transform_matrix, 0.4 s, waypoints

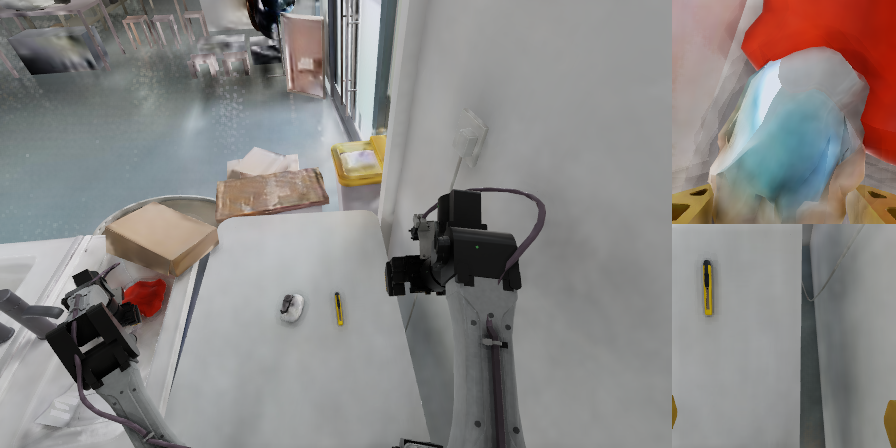R 270 -238 321, 47 0 -88, -1 -100 -1, 94. L 430 572 -62, 15 22 -96, 45 -88 -13, 52. Camera -57 -57 815, 70 -4 -71, -7 -100 -1
right matrix: 0.884 -0.012 0.467 0.270 -0.015 -1.000 0.003 -0.238 0.466 -0.009 -0.884 0.321; gripper: 0.094
left matrix: 0.879 0.452 0.151 0.430 0.415 -0.882 0.221 0.572 0.233 -0.132 -0.963 -0.062; gripper: 0.052

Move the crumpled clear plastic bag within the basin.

right matrix: 0.884 -0.012 0.467 0.270 -0.015 -1.000 0.003 -0.238 0.467 -0.010 -0.884 0.321
left matrix: 0.883 0.438 0.170 0.421 0.403 -0.892 0.206 0.558 0.242 -0.113 -0.964 -0.037; gripper: 0.048
